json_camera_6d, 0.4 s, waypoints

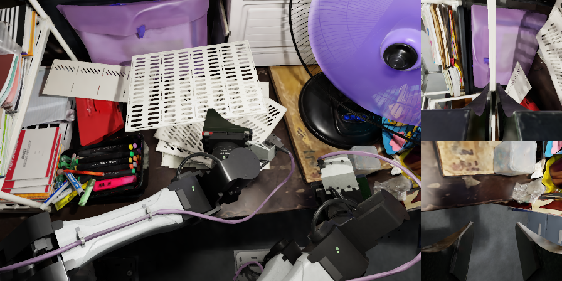R 311 133 657, 35 -38 86, 86 -23 -46, 54. L 6 -58 637, 10 -83 55, 9 55 83, 5. Camera 821, 0 -37 -93
{"right": {"position": [0.311, 0.133, 0.657], "rotation": [-0.371, -0.897, -0.241, 0.859, -0.232, -0.457], "gripper": 0.054}, "left": {"position": [0.006, -0.058, 0.637], "rotation": [0.991, 0.032, -0.132, 0.092, 0.554, 0.827], "gripper": 0.005}}

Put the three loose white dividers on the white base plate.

{"right": {"position": [0.348, 0.134, 0.633], "rotation": [-0.209, -0.949, -0.237, 0.838, -0.049, -0.543], "gripper": 0.055}, "left": {"position": [0.053, -0.049, 0.663], "rotation": [0.995, 0.092, -0.043, -0.018, 0.576, 0.818], "gripper": 0.000}}
